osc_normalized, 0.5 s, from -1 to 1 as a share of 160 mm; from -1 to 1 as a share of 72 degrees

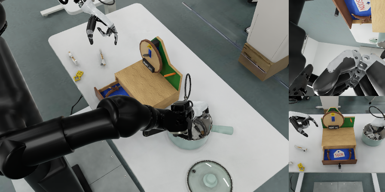R 553 -263 86, -13 22 -97, 86 51 0, 19, tips -66 136 178, -68 171 195, -65 125 143, -84 131 130, -103 137 119. L 409 143 257, -45 -76 -48, 89 -39 -22, 84, tips 36 92 194, 36 203 204, 45 124 154, 66 127 145, 87 134 139. Camera 105 -620 998, 32 50 -81, 84 -55 0

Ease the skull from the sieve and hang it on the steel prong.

[-0.001, 0.006, 0.383, 0.002, 0.002, 0.001, 1.00, 0.000, 0.000, 0.000, 0.000, 0.000, 0.000, 0.000, 0.000, 0.000, 0.000, 0.000, 0.000, 0.000, 0.000, 0.000, 0.354, -0.633, -0.011, 0.336, -0.164, 0.193, 0.25, 0.009, 0.094, 0.008, 0.031, -0.147, 0.033, 0.000, 0.000, 0.000, 0.000, 0.000, 0.000, 0.000, 0.000, 0.000]
